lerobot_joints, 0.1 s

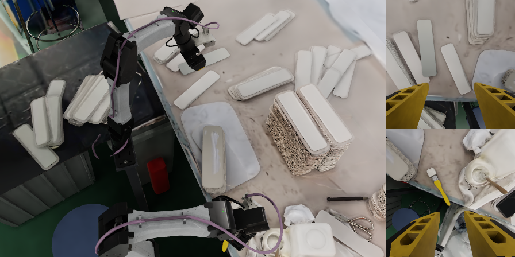R joints -7 78 67 -63 -10 -38, 281 -236 163, 29 14 -95, 53 -84 4, 42. L joints 34 101 89 -60 9 23, 340 430 162, 34 4 -94, 17 -99 2, 80. Camera 83 -496 1225, 13 50 -85, 97 -26 0
{"right_j1.pos": -6.8, "right_j2.pos": 77.7, "right_j3.pos": 66.7, "right_j4.pos": -63.3, "right_j5.pos": -10.0, "right_j6.pos": -38.3, "right_grip.pos": 44, "left_j1.pos": 34.2, "left_j2.pos": 100.7, "left_j3.pos": 88.6, "left_j4.pos": -60.0, "left_j5.pos": 9.1, "left_j6.pos": 22.9, "left_grip.pos": 84}

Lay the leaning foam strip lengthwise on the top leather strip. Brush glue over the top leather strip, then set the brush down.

{"right_j1.pos": -5.1, "right_j2.pos": 80.1, "right_j3.pos": 63.7, "right_j4.pos": -60.8, "right_j5.pos": -12.1, "right_j6.pos": -44.4, "right_grip.pos": 36, "left_j1.pos": 36.2, "left_j2.pos": 106.9, "left_j3.pos": 92.3, "left_j4.pos": -56.8, "left_j5.pos": 9.5, "left_j6.pos": 24.1, "left_grip.pos": 84}
